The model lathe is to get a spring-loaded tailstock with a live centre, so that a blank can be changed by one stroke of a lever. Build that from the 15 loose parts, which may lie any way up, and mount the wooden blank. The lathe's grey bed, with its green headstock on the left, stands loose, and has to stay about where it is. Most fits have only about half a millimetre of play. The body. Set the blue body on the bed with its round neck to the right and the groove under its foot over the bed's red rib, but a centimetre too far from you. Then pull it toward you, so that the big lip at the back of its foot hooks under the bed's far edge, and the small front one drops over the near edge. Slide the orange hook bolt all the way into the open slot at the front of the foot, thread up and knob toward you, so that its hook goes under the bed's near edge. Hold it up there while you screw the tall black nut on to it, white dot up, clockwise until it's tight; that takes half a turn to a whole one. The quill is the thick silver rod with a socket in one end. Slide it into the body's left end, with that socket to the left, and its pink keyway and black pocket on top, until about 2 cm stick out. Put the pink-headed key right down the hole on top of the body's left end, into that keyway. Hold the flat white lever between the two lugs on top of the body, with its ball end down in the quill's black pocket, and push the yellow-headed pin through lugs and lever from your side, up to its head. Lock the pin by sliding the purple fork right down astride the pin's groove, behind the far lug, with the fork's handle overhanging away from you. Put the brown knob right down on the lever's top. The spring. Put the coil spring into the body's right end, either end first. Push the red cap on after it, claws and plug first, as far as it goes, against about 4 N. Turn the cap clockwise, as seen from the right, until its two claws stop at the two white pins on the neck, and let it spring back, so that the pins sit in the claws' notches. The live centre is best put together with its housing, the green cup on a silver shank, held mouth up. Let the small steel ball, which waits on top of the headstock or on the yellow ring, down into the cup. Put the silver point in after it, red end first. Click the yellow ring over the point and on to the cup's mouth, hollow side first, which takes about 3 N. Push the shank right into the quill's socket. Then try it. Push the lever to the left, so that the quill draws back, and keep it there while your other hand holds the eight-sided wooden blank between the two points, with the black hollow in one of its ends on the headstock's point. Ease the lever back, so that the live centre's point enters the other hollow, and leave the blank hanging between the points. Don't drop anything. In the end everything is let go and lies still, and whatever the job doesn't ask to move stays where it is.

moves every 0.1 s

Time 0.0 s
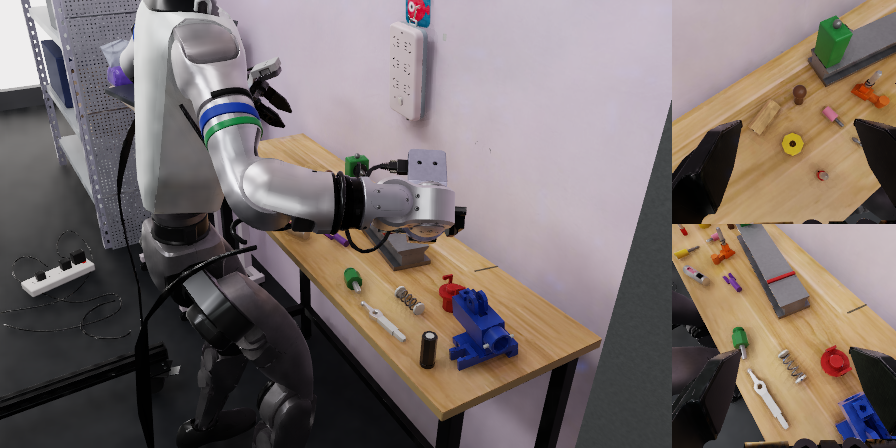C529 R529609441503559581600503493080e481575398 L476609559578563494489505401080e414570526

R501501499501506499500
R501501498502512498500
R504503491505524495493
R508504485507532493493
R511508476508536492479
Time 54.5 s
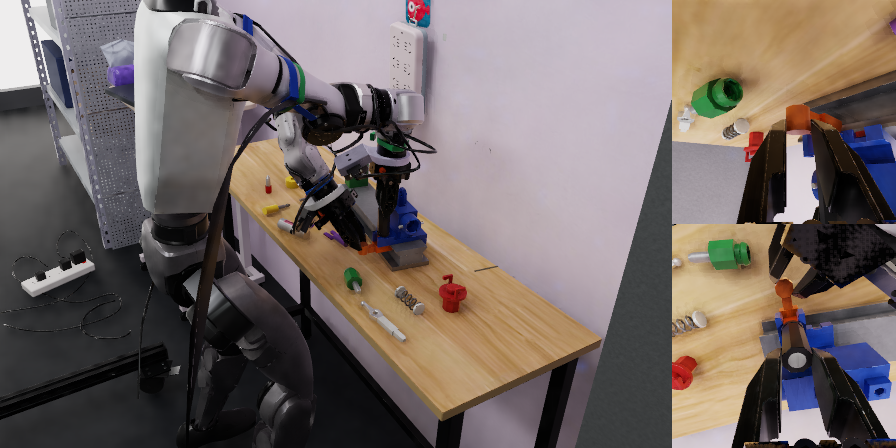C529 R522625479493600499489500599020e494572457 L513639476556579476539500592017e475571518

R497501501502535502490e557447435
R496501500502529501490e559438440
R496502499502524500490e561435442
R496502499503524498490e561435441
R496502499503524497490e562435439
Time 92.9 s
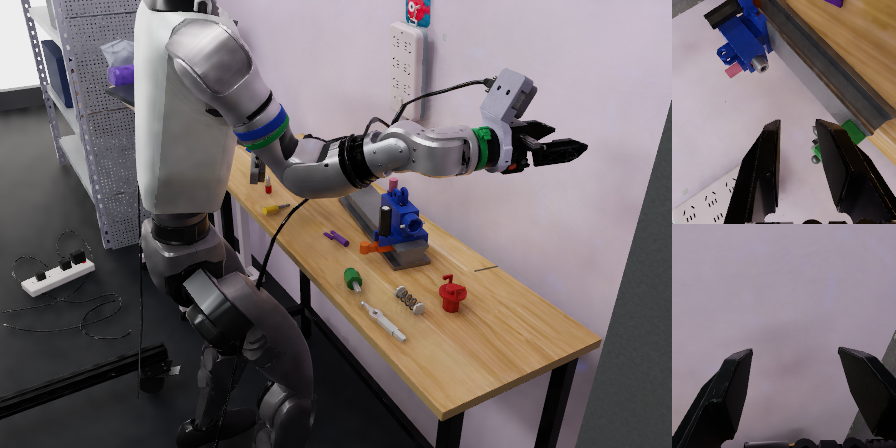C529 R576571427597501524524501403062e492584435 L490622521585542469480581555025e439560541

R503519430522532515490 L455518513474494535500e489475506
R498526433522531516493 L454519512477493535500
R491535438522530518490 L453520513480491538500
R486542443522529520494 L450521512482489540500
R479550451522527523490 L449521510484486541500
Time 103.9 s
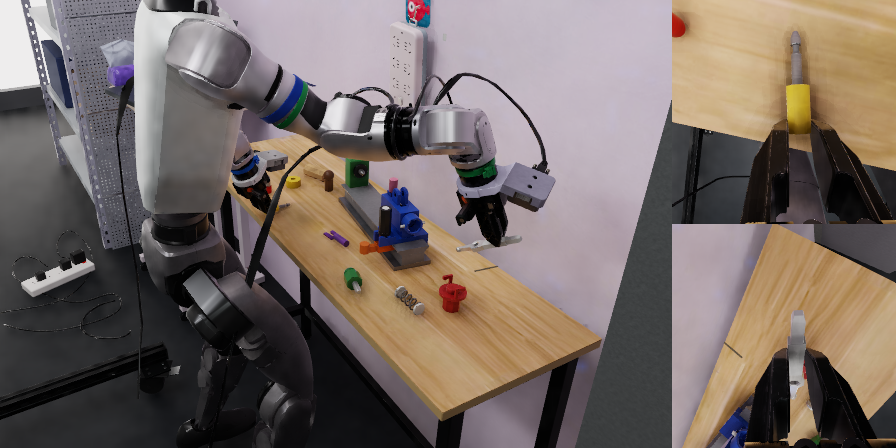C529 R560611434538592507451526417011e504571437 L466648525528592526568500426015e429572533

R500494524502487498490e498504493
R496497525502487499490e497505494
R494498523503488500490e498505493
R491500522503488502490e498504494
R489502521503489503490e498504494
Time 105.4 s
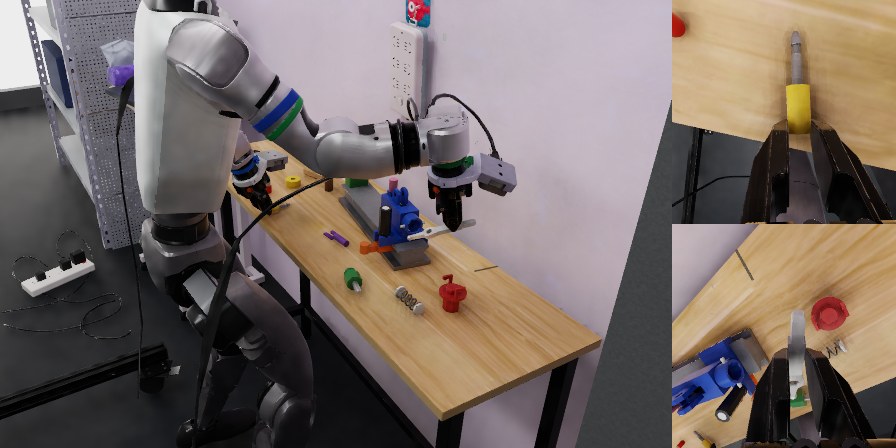C529 R546616452518596520486522404011e502575431 L466648525528592526568500426015e429572533

R499499501504501501490e499501499
R501498501503501500490
R501498500503502499490
R502498500503502499490
R502497501503502499490
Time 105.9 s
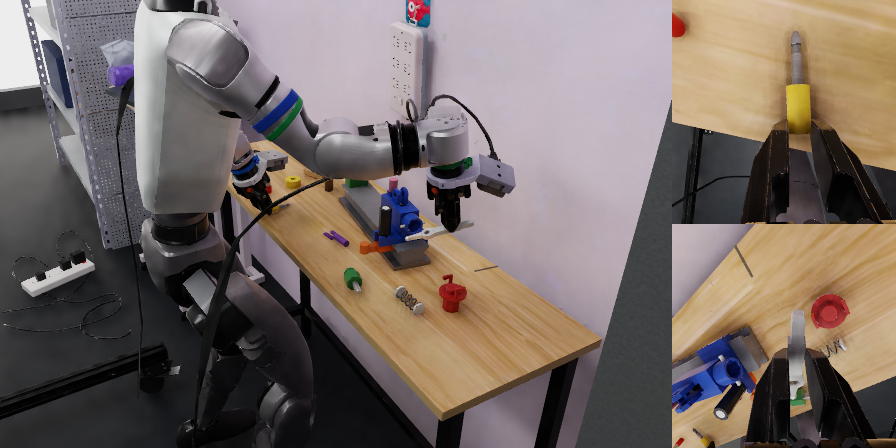C529 R546616453518596520486523404011e502575431 L466648525528592526568500426015e429572533

R501498501
R501498500
hold
hold
hold
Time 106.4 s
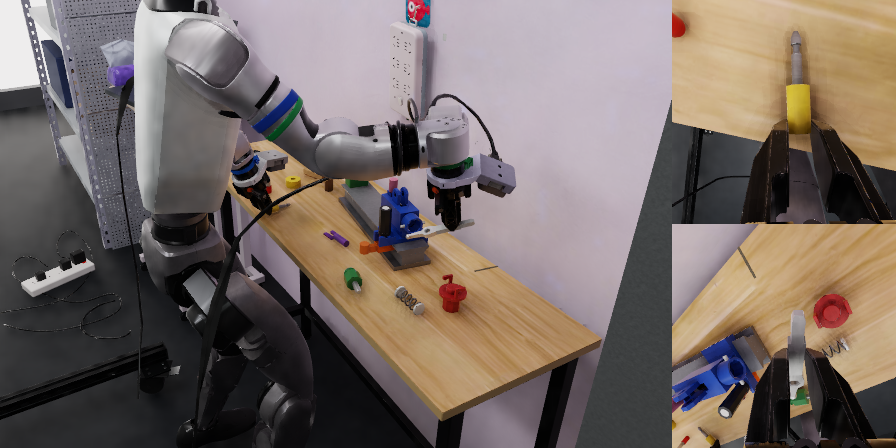C529 R546616453518596522485525404011e501575431 L466648525528592526568500426015e429572533

hold
R500497501501500496490 L500495500
R501493503501499492490 L500491500
R499485509502498485490 L505479499497502498490
R498478514502497479490 L508469500495504496490
R493469525502496475490 L526461494488509489490
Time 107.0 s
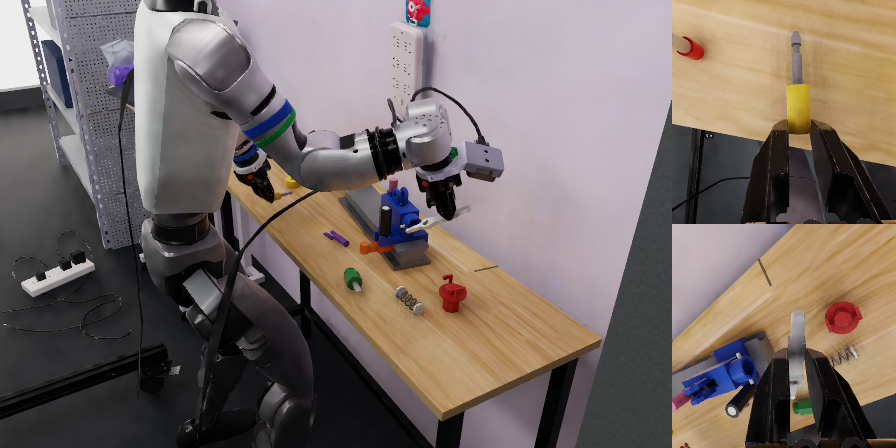C529 R545611456534591524492529405011e496581434 L469640526532592523565496424015e428566536

R491462530500496472490e477519500 L544458486482514483490
R484459542500494472490 L555458479479515480490
R479459551500493471490 L556459475478513480490e505489505
R477463553498493469490 L550464473478509481490e503500501
R477466551497494466490 L548465476480507482490
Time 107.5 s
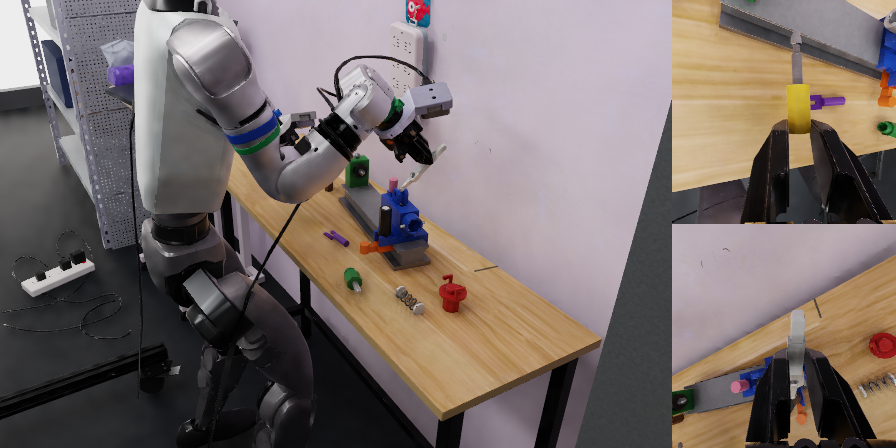C529 R538595475566569529513528405011e485588438 L490624516558581489544458421015e430560540

R480477542496495467490 L546467477477506481490
R482486536497495469490 L544466476473506480490
R486497527497495472490 L535469480468506481490
R489503522497495473490 L528470487466506482490
R492508515498495477490 L516475496469505486490
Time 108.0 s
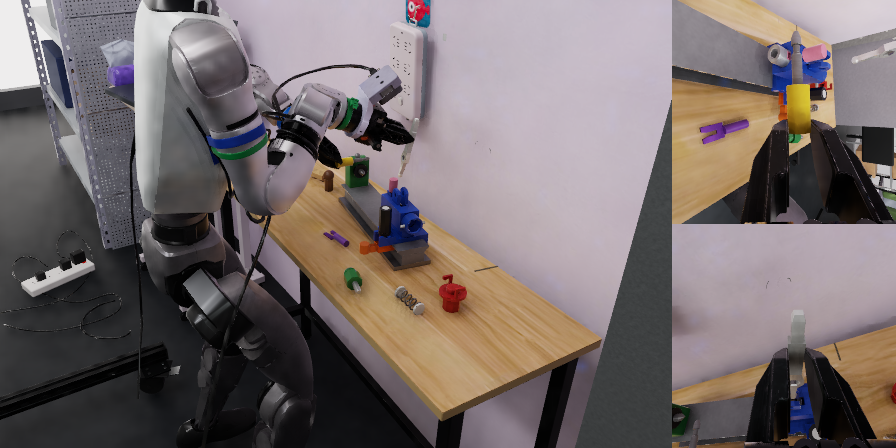C529 R532592487587539532529512405011e478591436 L504612506572550453521418446015e431569536

R493511511499496481490 L506481500473504489490
R496510506500498488490 L501486503481503492490
R497510503500499494490 L502489502486502494490
R499506501 L502492502492501497490e501508494
R499504499 L502494501496501498490e500508494
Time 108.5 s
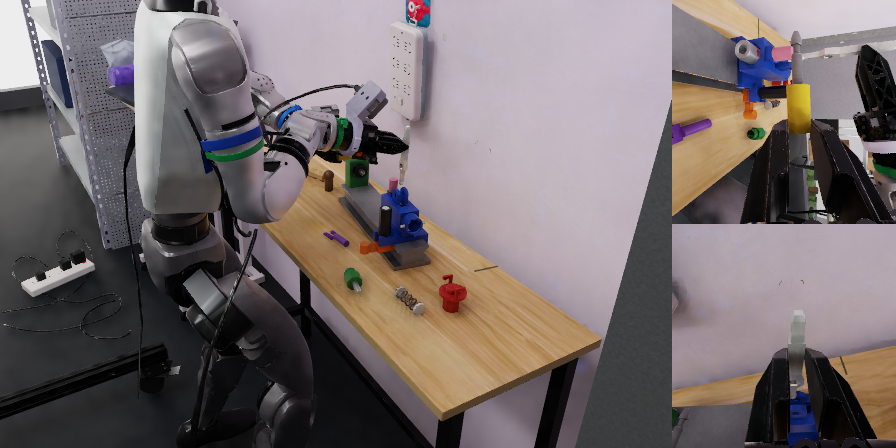C529 R531596490589528535534507406011e476592431 L504609505573532440513407466015e433572534

L503493503
L503495505
L503495503
L503495502
L503496501
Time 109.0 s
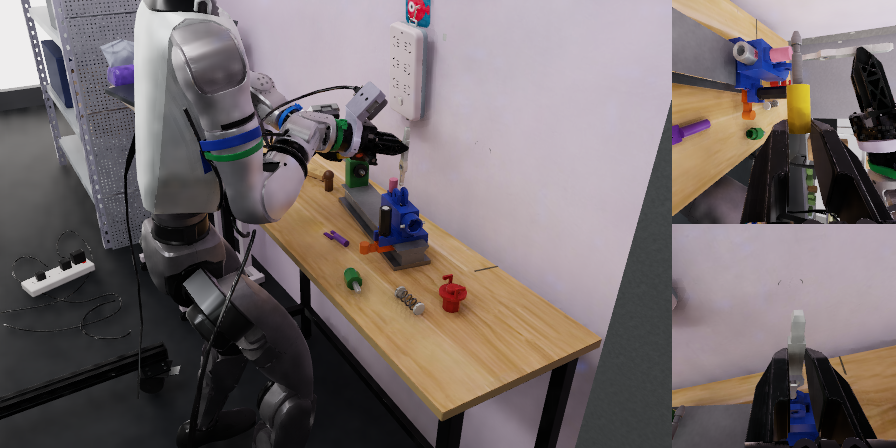C529 R531597489590527534534507406011e476592431 L505609506573532440512407466015e433573533

L502496501
L502497500
L501498500
hold
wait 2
R499502500501501499490
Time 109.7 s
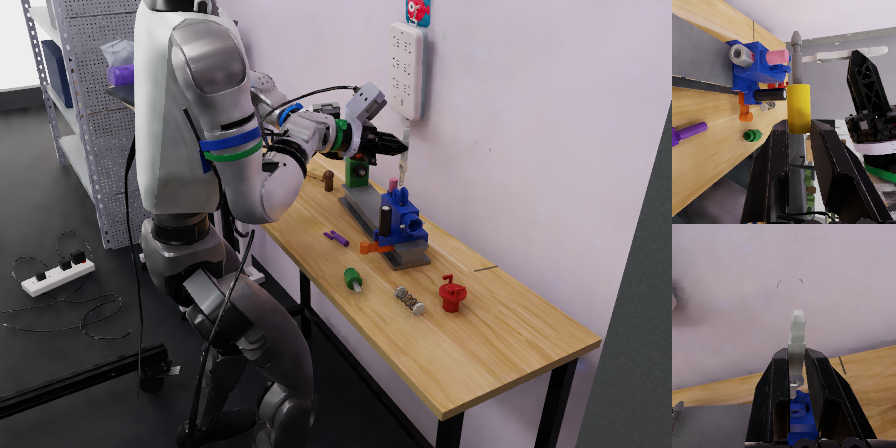C529 R531597489590527534534507406011e475592431 L505608506574530440511406467015e433573533

R498504499
R498503500
hold
hold
hold
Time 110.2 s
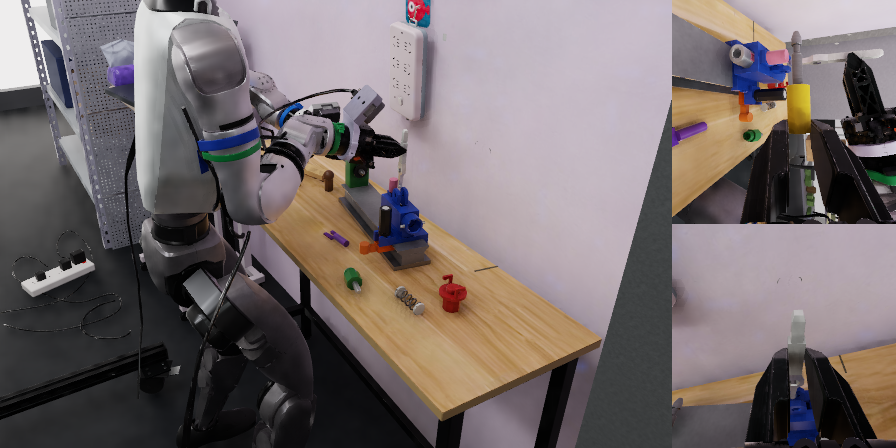C529 R530598489590526534533507406011e474593431 L505608506574530440511406467015e433573533

hold
R500500500
R500501499499501499490
R500503499
R500505499
R500507500
R500508500
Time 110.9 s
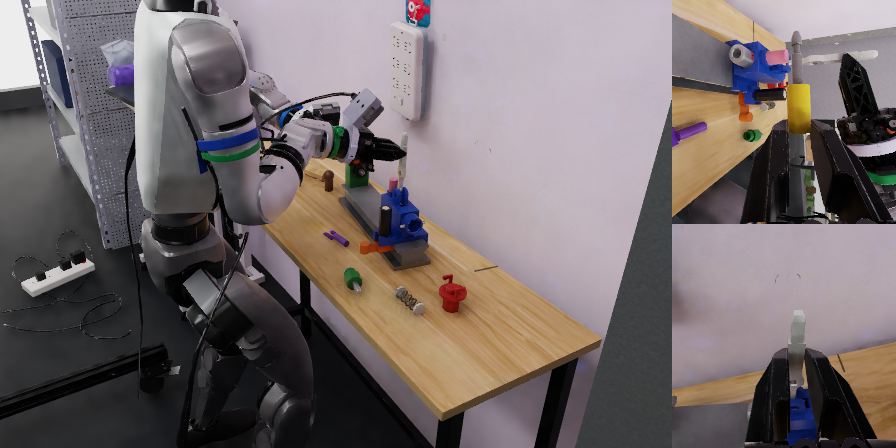C529 R530599489591526533532506405011e474593431 L505608506574530440511406467015e433573533

R500506500
R500506500
R500507500
R500506500
R500506500
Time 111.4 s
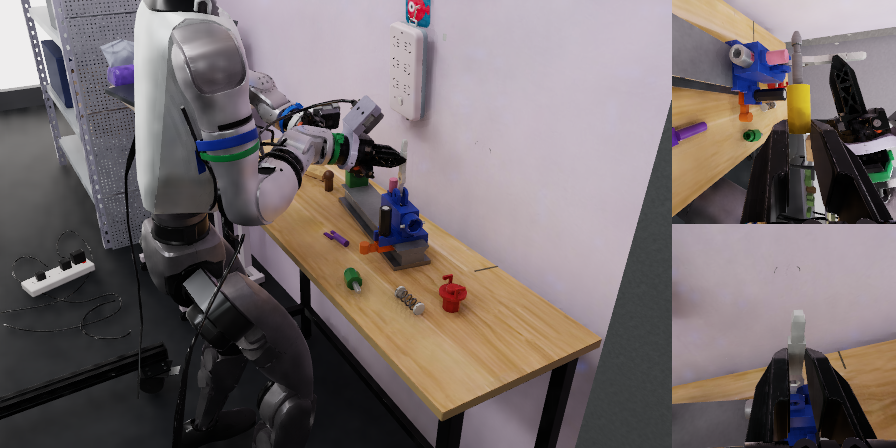C529 R530602489591526533532506405011e473593431 L505608506574530440511406467015e433573533

R500507500
R500506500
R500503501
hold
hold
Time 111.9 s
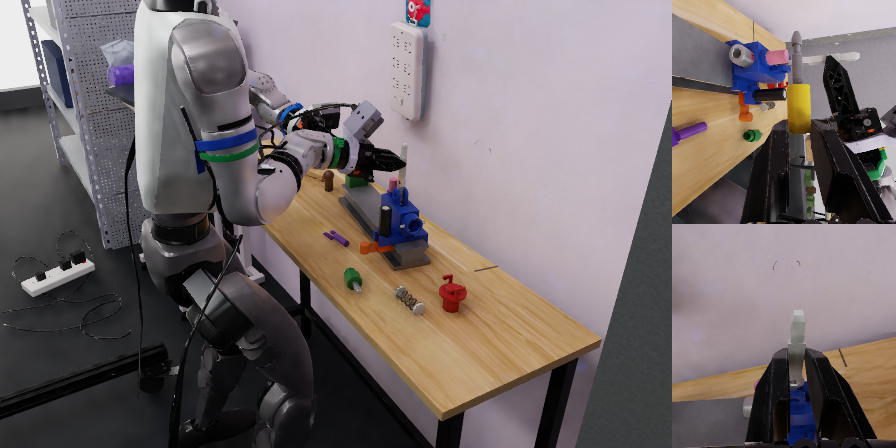C529 R530604489591526532532506405011e473593431 L505608506574530440511406467015e433573533

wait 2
R500500500
R500501500
R500502500
R500504500
R500505499
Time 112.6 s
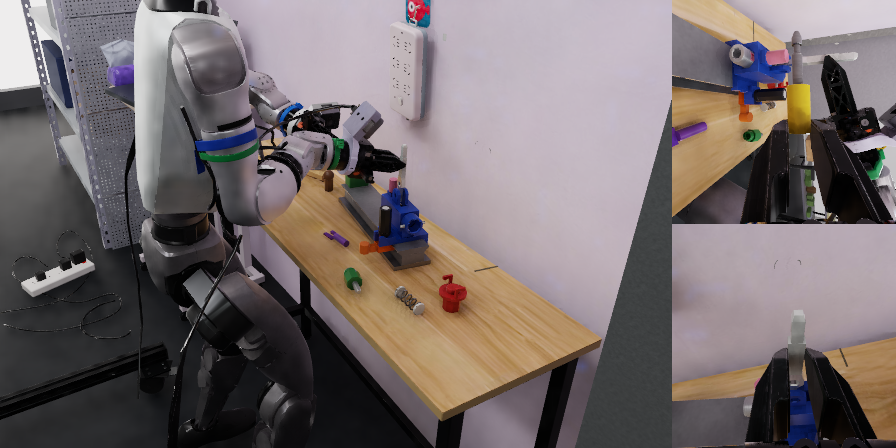C529 R530605489591526533532506406011e473593431 L505608506574530440511406467015e433573533

R500505499
R500506499
R500507500
R500508500
R500509500
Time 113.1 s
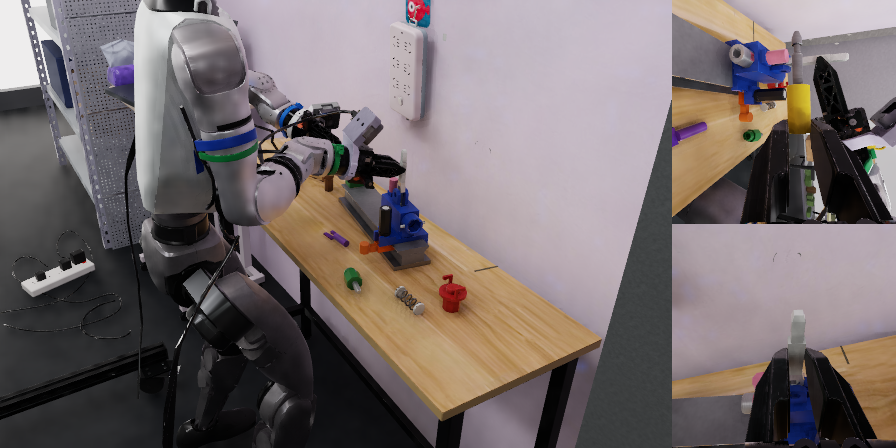C529 R530607489591526533532506406011e473593431 L505608506574530440511406467015e433573533

R500509499
R500509499
R500506499
R499503500
hold
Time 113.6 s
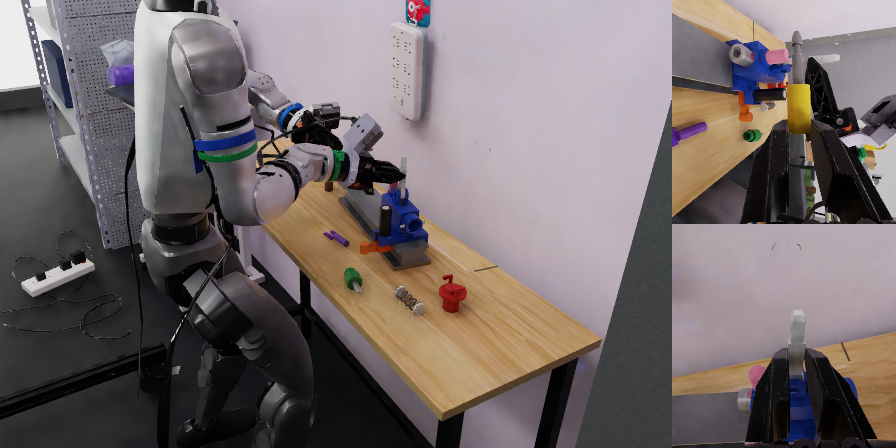C529 R530609489591526533532506406011e472593431 L505608506574530440511406467015e433573533

hold
hold
hold
R500501500500501500514
R500500500500501500505
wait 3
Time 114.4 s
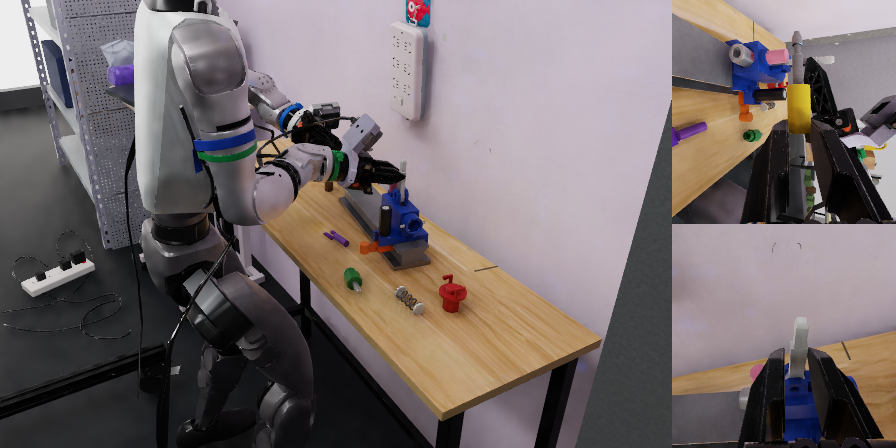C529 R530610489591526532532507405016e472593432 L505608506574530440511406467015e433573533

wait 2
R501499500498499505500
R502499500496498509500
R503500500494498516500
R503501500493498520500
R502501500493498523500
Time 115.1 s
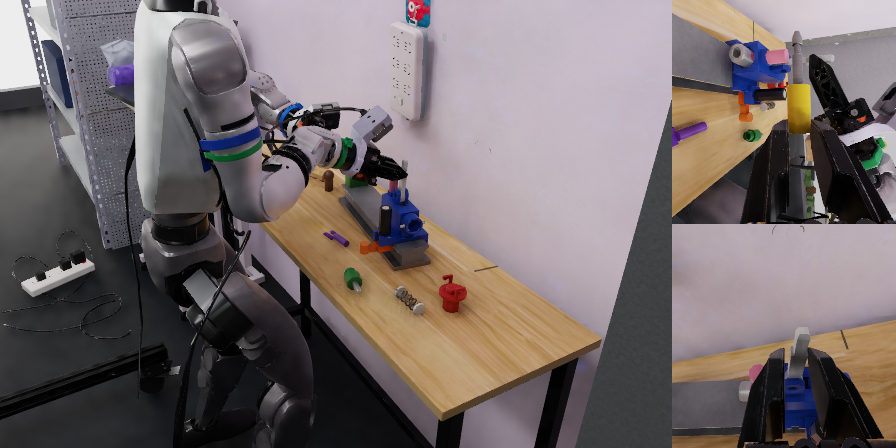C529 R531609489584543532533505406016e476592433 L505608506574530440511406467015e433573533

R501502501493497523500
R501502500493497521500
R500503499494498519500
R499503499497499512500
R499503499499499507500
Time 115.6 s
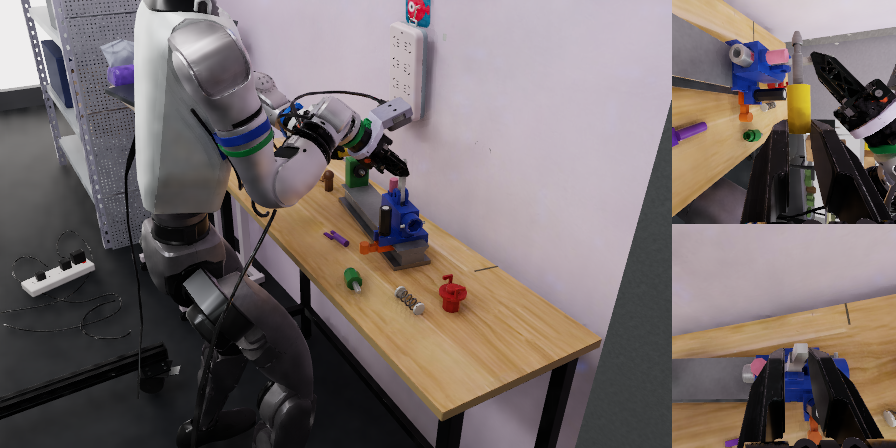C529 R532609490570565530534506406016e481590439 L505608506574530440511406467015e433573533

R500502500500500502484
R500500501500500501484
R500499501500500501489
R500500501500500501489
R500500502501499501489
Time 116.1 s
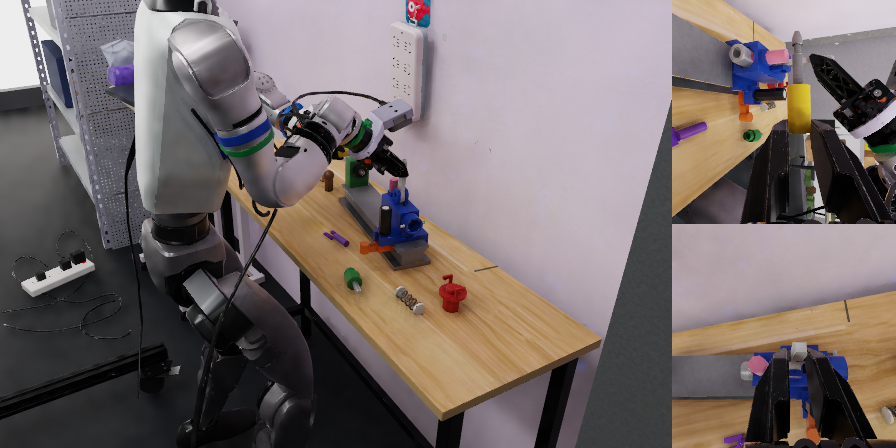C529 R531610489570566529534505406011e481590439 L505608506574530440511406467015e433573533

hold
hold
hold
hold
R500498499501500500490
R500496499502500500490
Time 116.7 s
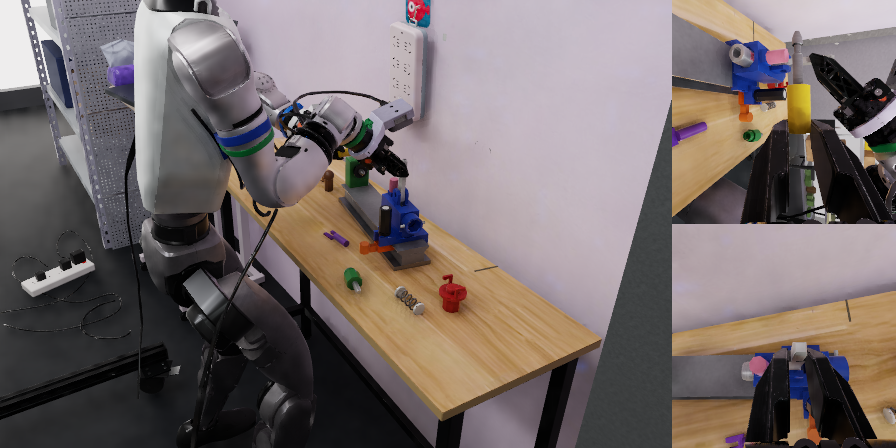C529 R532609489569566530534507406011e481590439 L505608506574530440511406467015e433573533

R501495498506500502490
R501496496509500503490
R501498495510500504490
R501499496510500503490
R501500497509500503490
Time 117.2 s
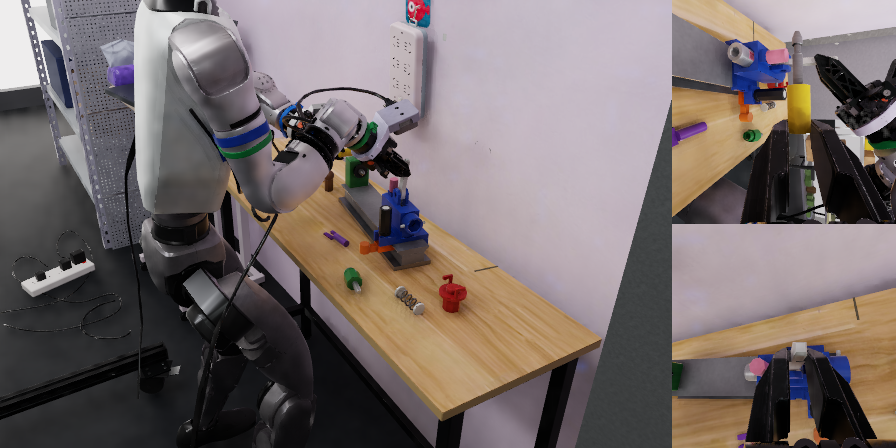C529 R532608488566565538534519408011e481590435 L505608506574530440511406467015e433573533

R501500497509500503490
R500500498506500502490
R500499499504500501490
hold
hold
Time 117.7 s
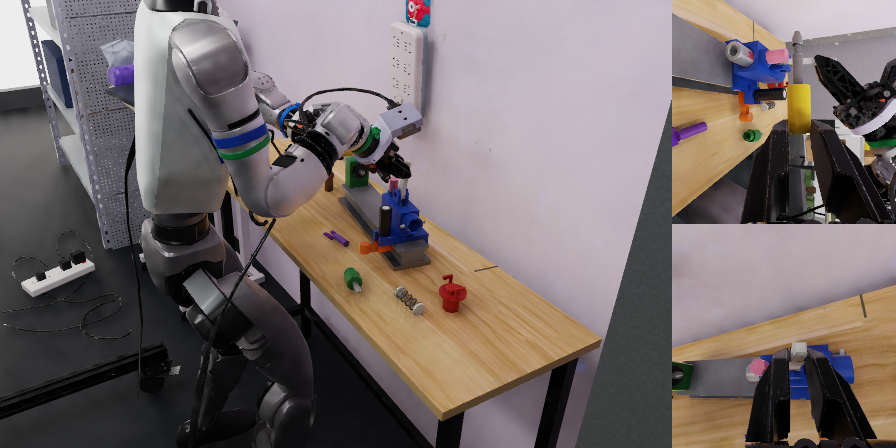C529 R532609487565564542534525409011e480591434 L505608506574530440511406467015e433573533

hold
hold
hold
hold
hold
L499507494
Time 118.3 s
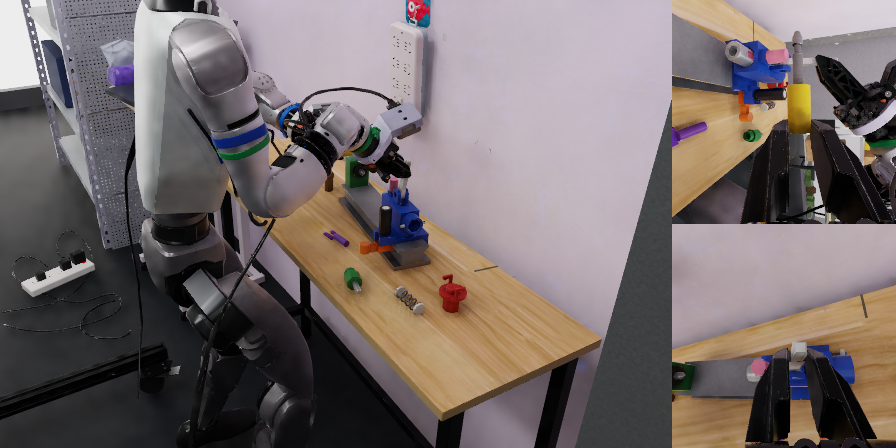C529 R532608487565563542533526409011e480591433 L505608506574530440511406467015e433574532

L499513487500499501490
L499522471
L498528458e496528470
L502527450e499531465
L506524450
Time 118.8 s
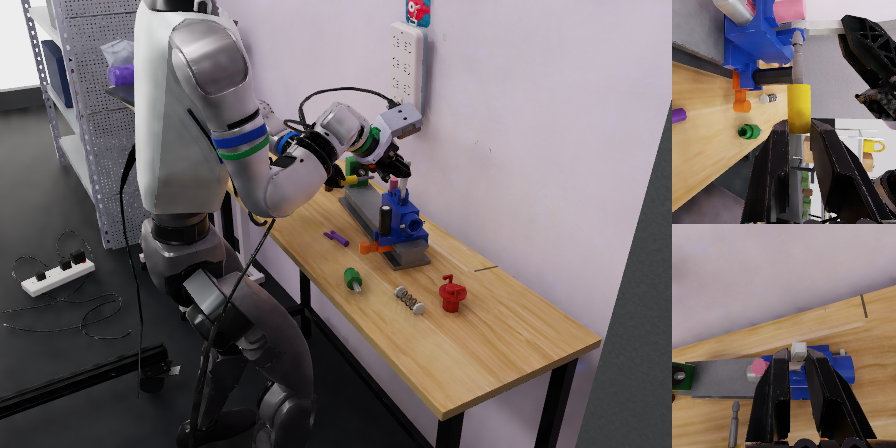C529 R532608487565563542533526409011e480591433 L506617491575529440512406469015e433582524

L513516462503501499490
L516512468502502499490
L515507484
L511505492
L504504497
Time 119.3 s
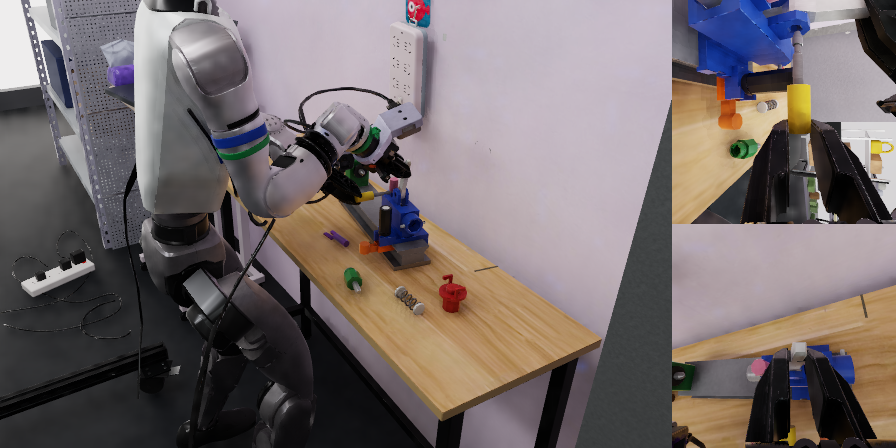C529 R532608487565563542533526409011e480591433 L513620483575530441510406466015e438587518

L500502495
L498501494
L498501493
L498501494
L498501493
L498500495
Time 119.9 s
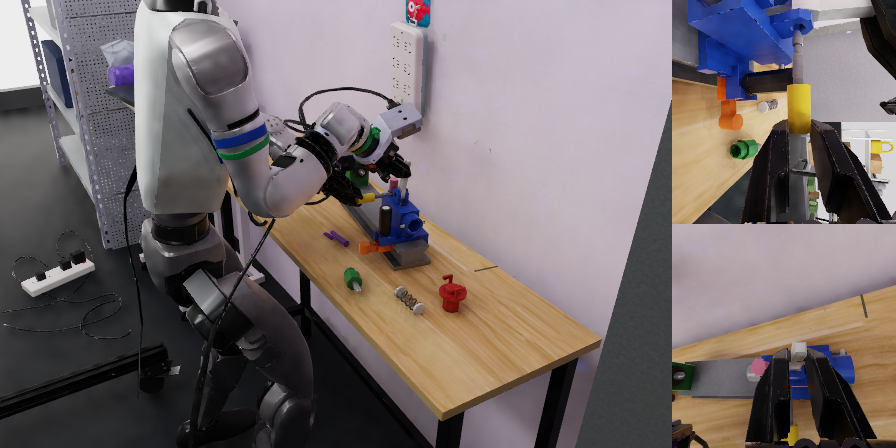C529 R532608487565563542533526409011e480591433 L513620483575530440510406466015e439587518

L499500497
L499500498
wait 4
L502499500
L504499501499499501490
L504499501
L504499502
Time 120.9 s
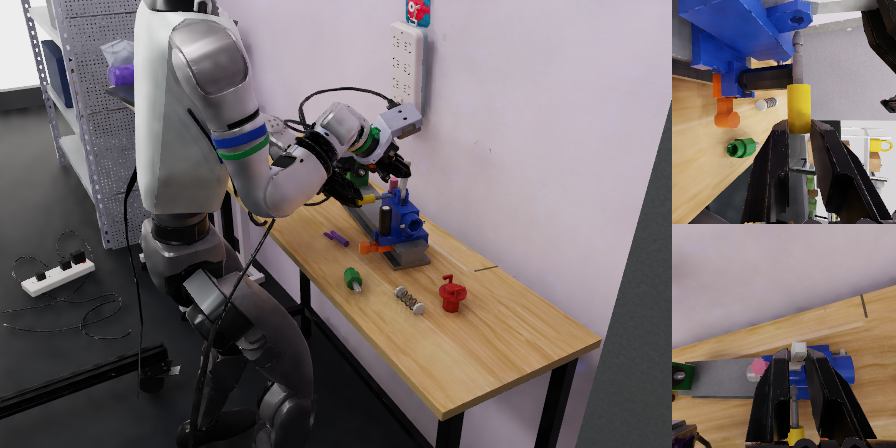C529 R532608487565563542533526409011e480591433 L513620482574530440511406467015e439587517

L503499503
L502499502
L502500502
L502500502
L502500502
L502499501
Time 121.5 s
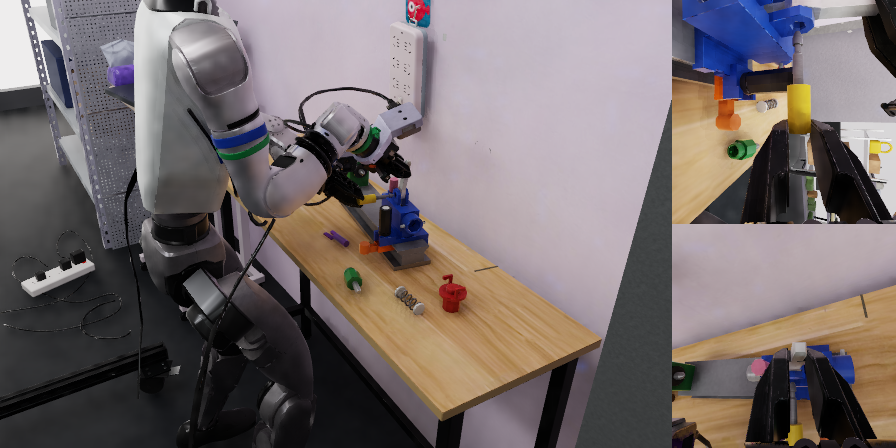C529 R532608487565563542533526409011e480591433 L513620482574530440511406467015e440587518

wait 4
L500500501
hold
L503500502
L505500502
L506500503
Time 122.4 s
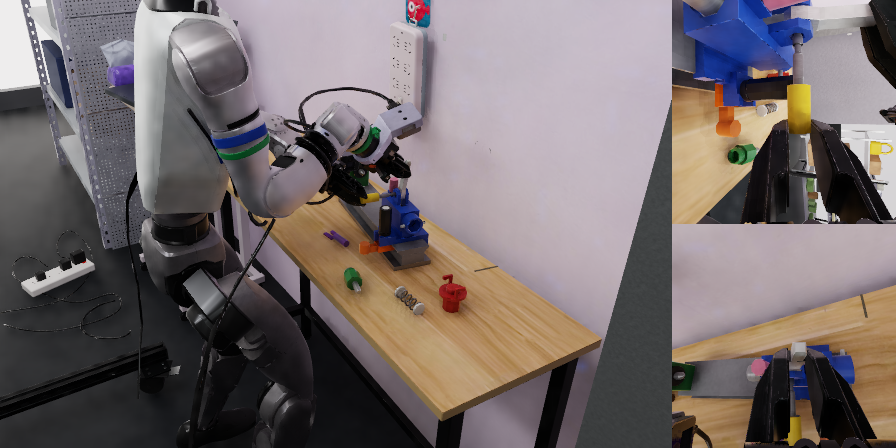C529 R532608487565563542533526409011e480591433 L515620483575530441511406467015e441587518

L506500502
L507500503
L508500503
L507500503
L507500503
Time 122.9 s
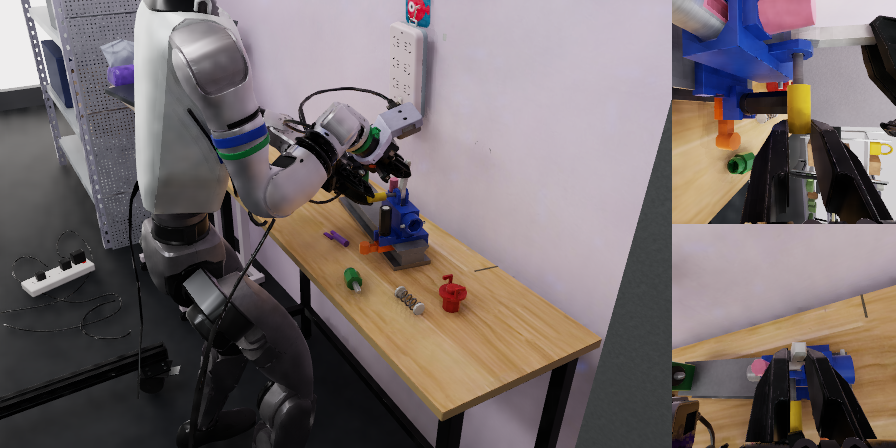C529 R532608487565563542533526409011e480591433 L518620484574530440511406467015e444587518

L507500503
L507500503
L507500503
L507500503
L508500503
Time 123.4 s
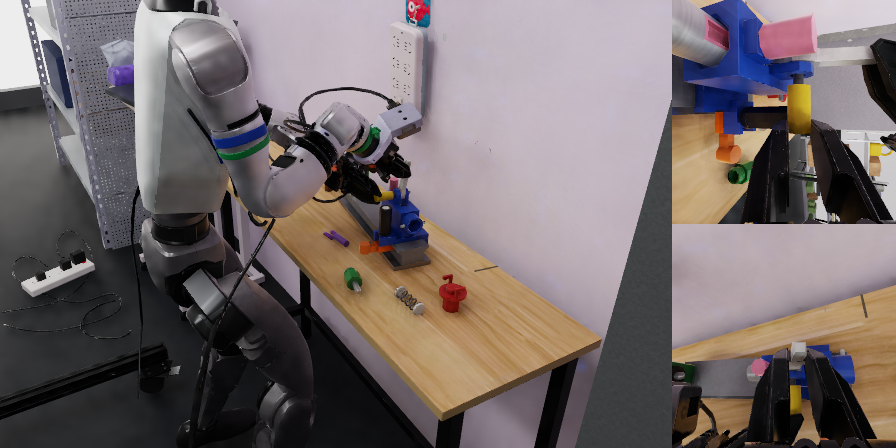C529 R532608487565563542533526409011e480591433 L521620485574530440511406467015e447586518

L508500503
L505500502
hold
hold
hold
R501501499503500501490
